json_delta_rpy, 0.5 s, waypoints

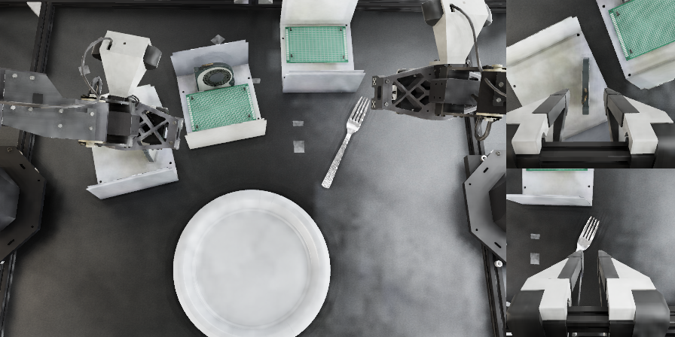R 154 -219 153, 44 16 -89, 8 -99 -14, 14. L 116 179 102, 35 -5 -94, -18 -98 -1, 35. Camera -161 11 788, 29 -1 -96, 0 -100 1

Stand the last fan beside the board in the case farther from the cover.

{"right": {"position": {"x": 0.0, "y": 0.1, "z": 0.1}, "rotation": {"roll": 0.1, "pitch": 0.0, "yaw": 0.0}}, "left": {"position": {"x": 0.3, "y": 1.5, "z": -39.3}, "rotation": {"roll": 0.0, "pitch": 0.0, "yaw": -0.6}, "grip": 0.55}}
